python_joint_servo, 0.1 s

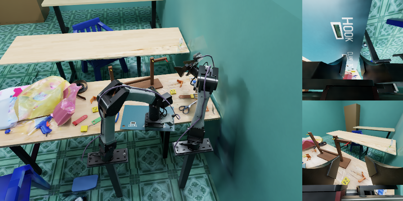R joints -22 115 53 88 -57 23, 476 -260 215, 77 59 24, 61 -79 -3, 87. L joints -63 101 64 -54 0 38, 143 -2 47, 0 1 -100, -98 20 0, 43. Camera -539 74 974, 69 -10 -72, -14 -99 0
right.servo_j([-0.380, 2.009, 0.917, 1.536, -0.986, 0.407])
right.gripper.move(0.087)
left.servo_j([-1.098, 1.759, 1.121, -0.943, 0.002, 0.669])
left.gripper.move(0.043)

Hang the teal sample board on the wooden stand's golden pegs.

left.servo_j([-1.098, 1.756, 1.118, -0.940, -0.027, 0.640])
left.gripper.move(0.029)
